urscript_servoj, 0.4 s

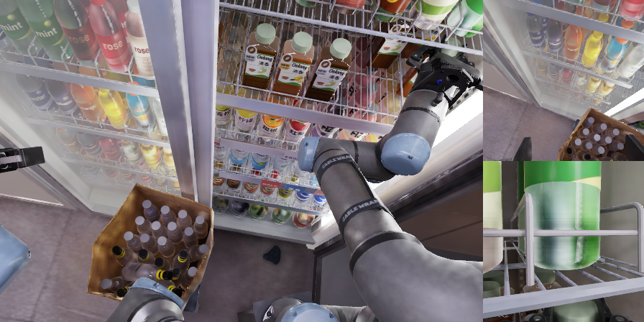R joints -104 -96 -124 43 63 -2, 498 -605 174, 75 -66 4, -66 -75 0, 41. L joints -44 -54 -110 -85 69 41, 379 278 139, 49 -1 -87, 1 -100 1, 88. Camera 85 -12 695, 38 -16 -91, -19 -98 9
servoj([-1.8126, -1.6709, -2.1617, 0.7421, 1.0948, -0.0352]) # right
rq_move(136) # right
servoj([-0.7669, -0.9391, -1.9285, -1.4828, 1.2084, 0.7168]) # left
rq_move(0) # left

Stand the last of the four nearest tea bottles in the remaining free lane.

servoj([-1.8880, -1.6132, -2.2079, 0.7314, 1.2785, -0.0245]) # right
rq_move(252) # right
